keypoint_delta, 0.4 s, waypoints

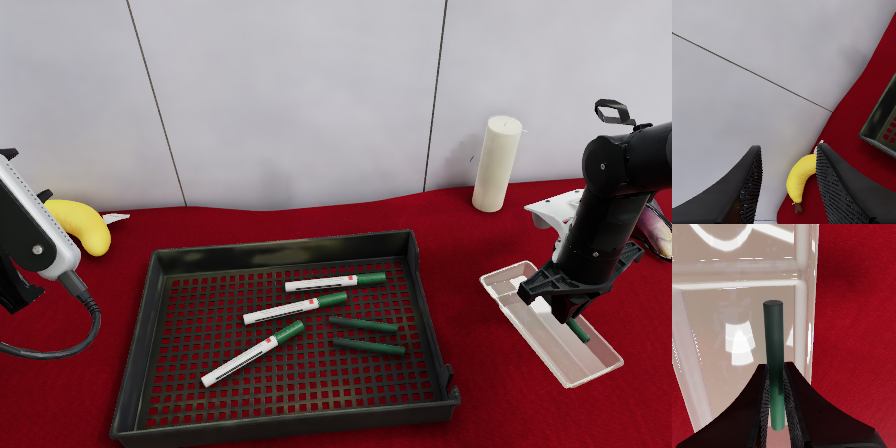R 273 530 398, 0 100 -2, 92 0 38, 8. L -269 259 334, 11 34 93, 50 79 -35, 34. Camera 570, -2 69 73, 100 3 0

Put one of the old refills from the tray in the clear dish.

R499519497489499492511499503 L500500500
